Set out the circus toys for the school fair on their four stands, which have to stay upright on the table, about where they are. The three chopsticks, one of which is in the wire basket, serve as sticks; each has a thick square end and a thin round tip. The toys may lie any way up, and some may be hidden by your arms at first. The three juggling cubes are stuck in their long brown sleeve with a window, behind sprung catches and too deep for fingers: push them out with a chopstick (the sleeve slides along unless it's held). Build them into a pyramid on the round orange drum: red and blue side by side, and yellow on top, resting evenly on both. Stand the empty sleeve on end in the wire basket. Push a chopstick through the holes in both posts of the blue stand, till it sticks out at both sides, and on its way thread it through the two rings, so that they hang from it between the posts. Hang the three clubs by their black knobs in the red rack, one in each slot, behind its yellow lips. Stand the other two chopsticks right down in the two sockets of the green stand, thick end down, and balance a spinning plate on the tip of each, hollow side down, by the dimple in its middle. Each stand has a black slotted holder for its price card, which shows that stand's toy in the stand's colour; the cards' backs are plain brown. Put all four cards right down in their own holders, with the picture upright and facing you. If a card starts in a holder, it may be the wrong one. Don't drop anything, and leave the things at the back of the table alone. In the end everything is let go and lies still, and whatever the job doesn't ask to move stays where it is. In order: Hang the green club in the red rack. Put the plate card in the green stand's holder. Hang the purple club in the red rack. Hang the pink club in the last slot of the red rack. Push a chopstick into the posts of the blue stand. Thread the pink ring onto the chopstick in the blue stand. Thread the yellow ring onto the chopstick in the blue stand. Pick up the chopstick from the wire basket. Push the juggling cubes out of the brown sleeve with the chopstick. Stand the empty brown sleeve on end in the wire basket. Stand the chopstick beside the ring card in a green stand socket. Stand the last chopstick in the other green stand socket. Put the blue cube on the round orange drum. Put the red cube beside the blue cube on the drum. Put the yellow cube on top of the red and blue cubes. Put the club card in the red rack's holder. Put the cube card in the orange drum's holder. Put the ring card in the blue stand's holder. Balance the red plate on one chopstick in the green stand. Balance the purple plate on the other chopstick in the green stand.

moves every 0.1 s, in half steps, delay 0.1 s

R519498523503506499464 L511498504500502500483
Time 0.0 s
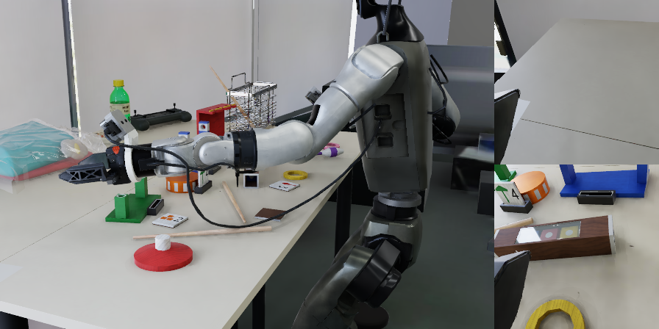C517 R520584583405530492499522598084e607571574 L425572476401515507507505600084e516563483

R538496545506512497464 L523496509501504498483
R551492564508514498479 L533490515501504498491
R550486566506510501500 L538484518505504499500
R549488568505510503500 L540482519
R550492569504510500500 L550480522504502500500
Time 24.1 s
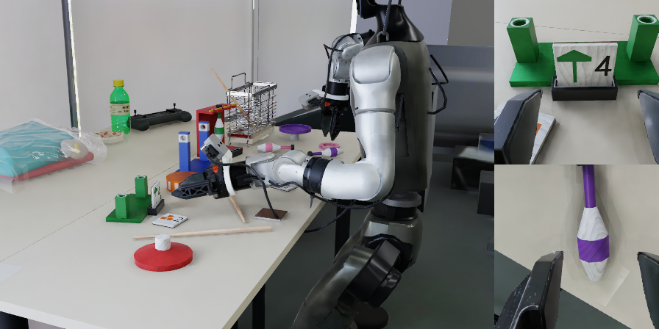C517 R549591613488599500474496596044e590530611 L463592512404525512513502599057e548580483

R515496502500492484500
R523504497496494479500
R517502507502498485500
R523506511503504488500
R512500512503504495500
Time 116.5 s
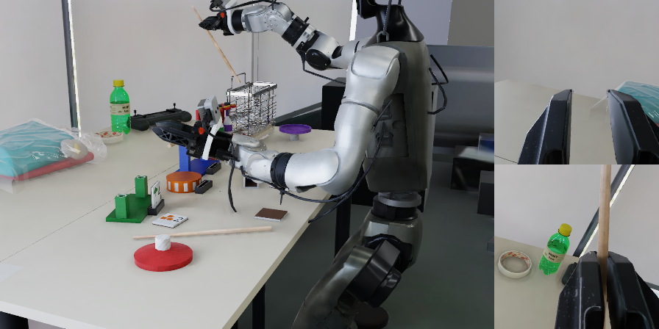C517 R466521638413509549542461582005e543536603 L455563515404473509513487598021e532574481

R484486440486472508496 L548486500492512482500
R487494435486472508496 L544494507495510481500
R488506428483472506496 L543506509492510477500
R488504428484474504496 L542508508491510479500
R494504427485474505496 L542514511491510479500
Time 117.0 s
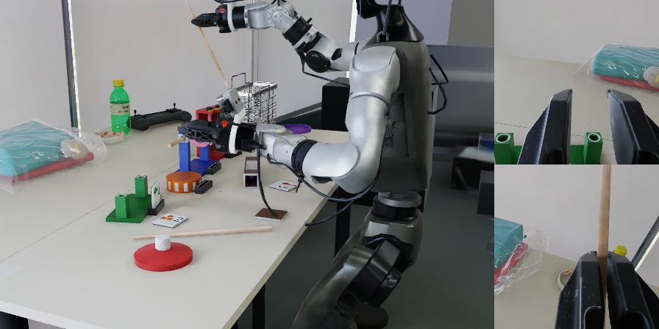C517 R463519623404508527525473593005e543538602 L467564518403491523523493597021e538569470

R497510422484472507496 L544520512487510479500
R500512421484472507496 L542522511487510479500
R502510420484474507496 L541524512486512480500
R505512420484474507496 L544528512486512480500
R507516416484472507496 L546530513484512479500
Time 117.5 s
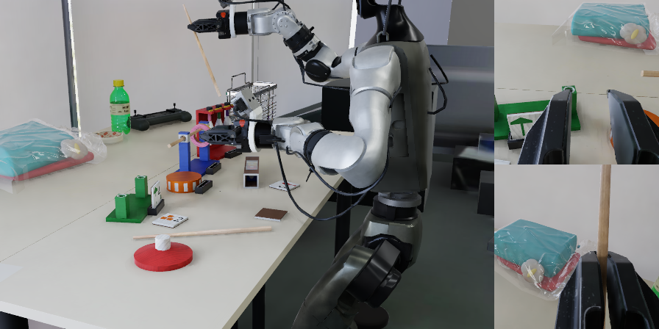C517 R462522607400506508507484598005e543544601 L477569522406509533532496595021e540566465

R513518417484474507496 L529518505489506487500
R516518417486474508496 L511506497494502494500
R518520418486474508496 L501500491
R513510443490482506496 L499498490
R516510445490482506496 L496498491
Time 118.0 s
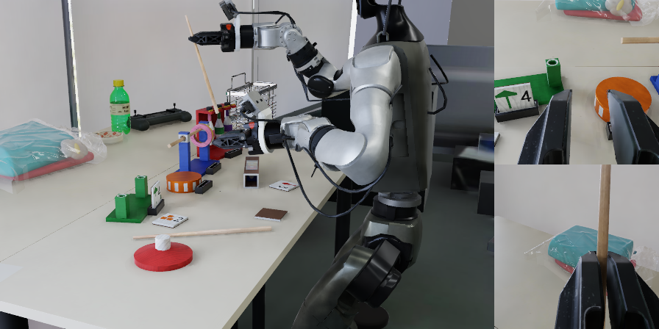C517 R464528589401501489488493599005e543553598 L482572525409518537537498593021e540564464

R518518437487480506496 L496498491
R524526424484474507496e509548473 L496496491
R517512443490480506496 L497498494
R520512447492482507496
R522518443490482506496
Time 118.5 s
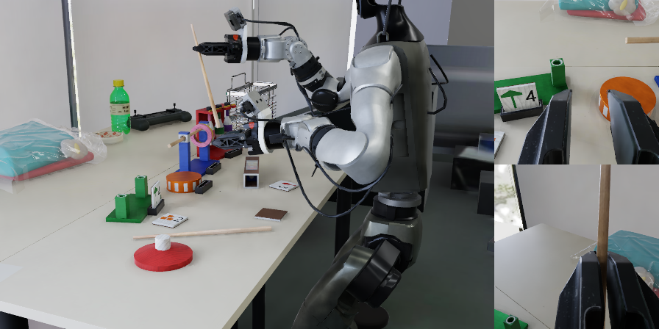C517 R468532575404496474474501596005e545560593 L481572524408518536536499593021e540564464

R527528426487476506496
R522518443493482505496
R523516444492480507496
R526522436489476507496
R529526431487474506496
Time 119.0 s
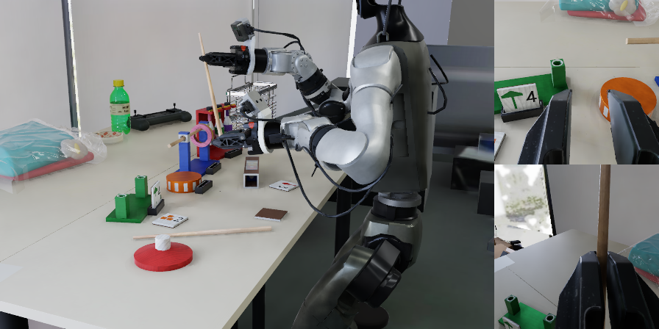C517 R472537563408490461461507592005e548567590 L481572524408518536536499593021e540563463

R519514451491482504496 Le490492497
R517510459491482504496 Le490492497
R518514462491482504496
R518516462491482504496
R515514467492484502496
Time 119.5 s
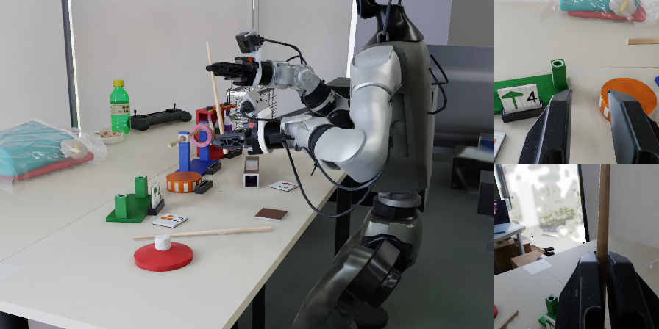C517 R476541553415484450448512584005e552571586 L481572523408518536536499593021e539563463

R512512472492486502496
R509512480493490500496
R508510482493488500496
R509508480492484502496
R509510480489480503496
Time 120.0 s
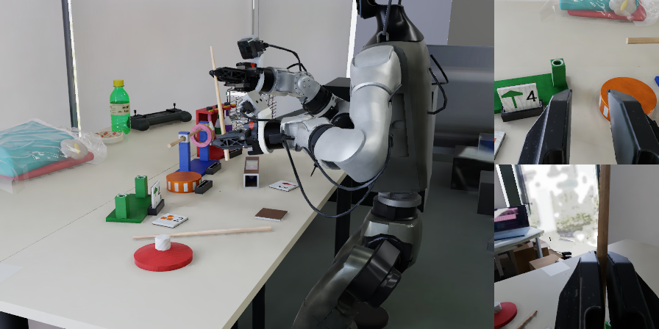C517 R478542549420480443440513579005e553573585 L481572523408518536536499593021e539563463

R509510480487478502496
R509508484490484501496
R506506490493492500496 Le492492498
R505504491494496499496 Le492492498
R504504493
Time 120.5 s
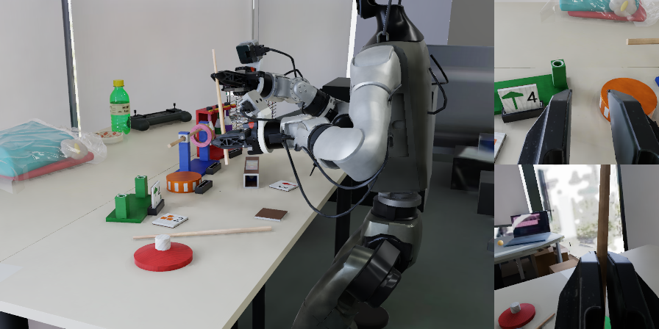C517 R479543547426475437433515572005e554573584 L481572523408518536536500593021e539562463

R503504495
R503504495
R503502495
R502500497
hold
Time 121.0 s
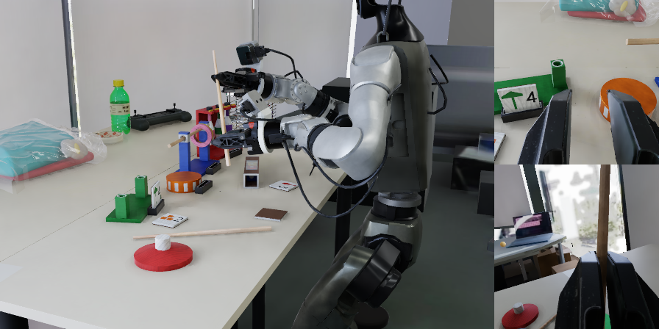C517 R479544546427475437432517572005e554574584 L481572524408518536536499593021e538561463

hold
L514500513499516502510
L528500528499534502510
L537498536499538502505
L536494537502532501500
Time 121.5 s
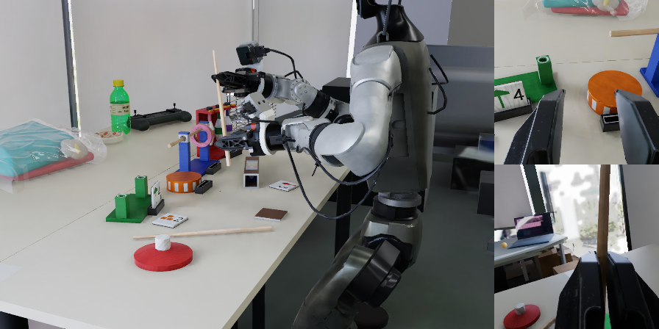C517 R479544546427475437432518571005e554574584 L484573526413519546547500588030e539559461

L534494534502526501500
L529496526502522501500
L520498517501514503500
L517498515501514503500
L517498515500516500500
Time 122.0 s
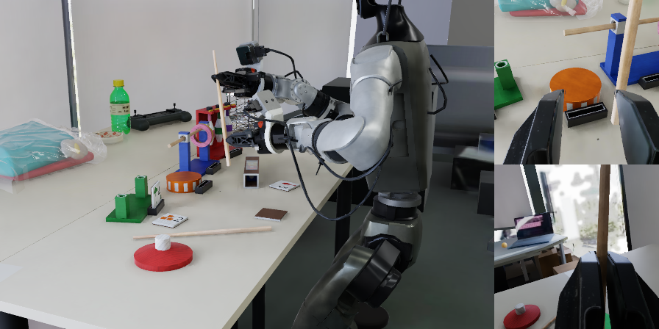C517 R479544546427475437432518571005e554574584 L490572531422518560561500580030e539557460

L517498515500518500500
L515500514500516500500
L514498513502516501500
L512500512500514500500
L508500507500508500500
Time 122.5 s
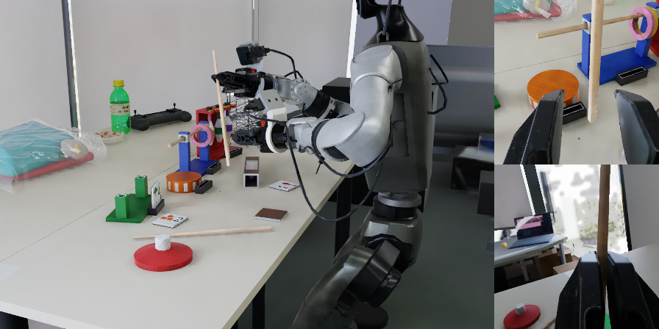C517 R479544546427475437432518571005e554574584 L493572534430518569570500571030e539555459

L503500502e494490499
Le494492499
hold
hold
hold
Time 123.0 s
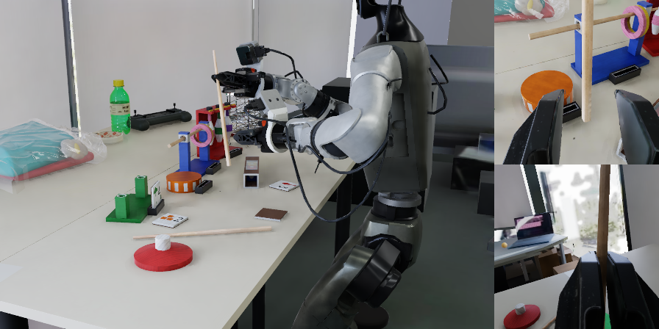C517 R479544546427475437432518571005e554574584 L493572535431518571572500570030e537554459

L485504517
L474506529502500497500
L476512525
L481518517497500494500
L483514518
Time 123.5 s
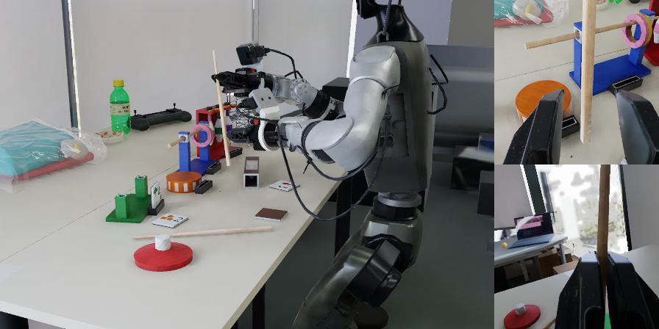C517 R479544546427475437432518571005e554574584 L490572539431517571572499570030e534558462

L484510519
L486510515
L487508514
L491506508
L492504509
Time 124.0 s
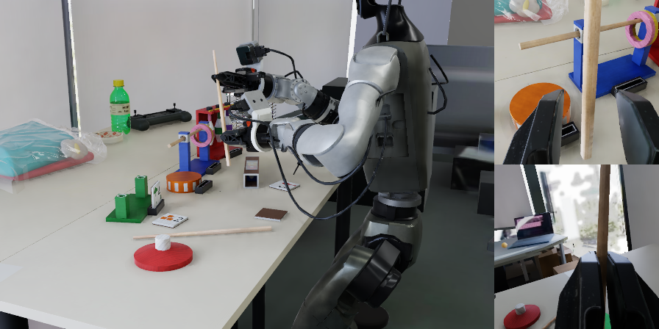C517 R479544546427475437432518571005e554574584 L486573542432518571572498570030e532561466

L491502511
L488502512
L491502508
L495502504
hold
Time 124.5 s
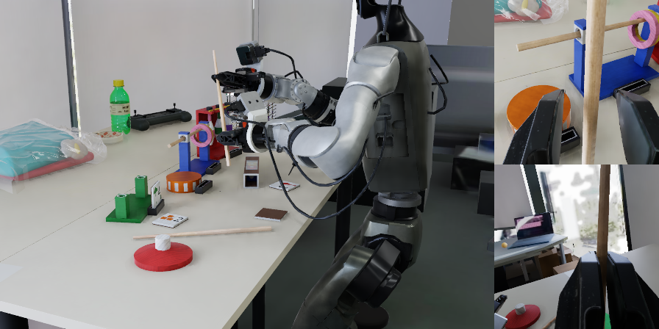C517 R479544546427475437432518571005e554574584 L484574544432518571572498570030e530562467

hold
hold
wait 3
L499498502500500500470
L499498502500500500470
L500498500500500500484
